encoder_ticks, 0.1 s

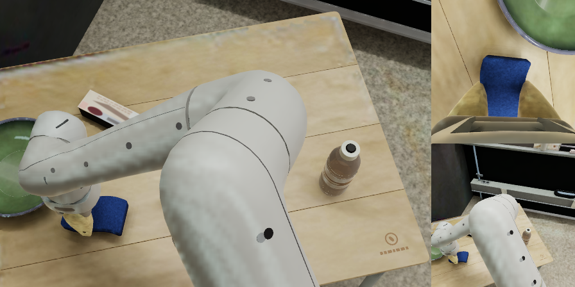R joints 34 46 44 90 -34 55 -2, 468 297 42, 0 0 -100, 100 4 0, 64. Camera 155 23 1071, 42 4 -91, 9 -100 0
2437,2569,2550,3071,1663,2672,2027,64

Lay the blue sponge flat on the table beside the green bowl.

2439,2576,2549,3071,1661,2671,2026,24
